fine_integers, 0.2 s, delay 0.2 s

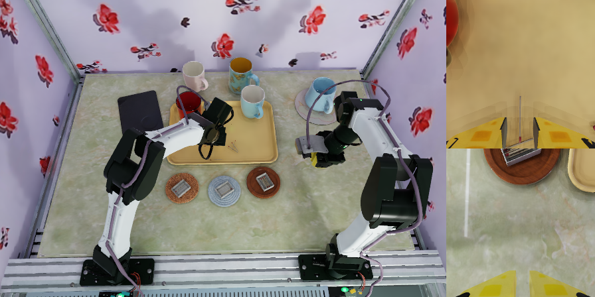R 283 -270 119, -4 32 -95, 99 11 -1, 9. L 433 36 34, 49 -8 -87, -15 -99 0, 20. Camera -158 16 955, 51 -1 -86, -2 -100 0
28262,-26972,11917,-19167,-21407,-3112,932,43251,3607,3411,29892,-2255,7862,2037

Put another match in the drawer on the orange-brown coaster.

28254,-26971,11929,-19160,-21402,-3098,924,43172,3674,3344,30123,-2143,7905,2104
